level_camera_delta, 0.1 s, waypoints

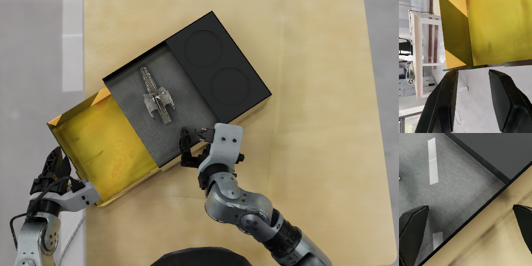R 10 802 148, -18 62 76, 93 37 -8, 78. L -269 813 106, 5 46 88, 15 87 -47, 29. Camera 859, 0 98 19, 100 0 0

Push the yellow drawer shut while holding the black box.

R502508496496499498499 L487504493498498501499
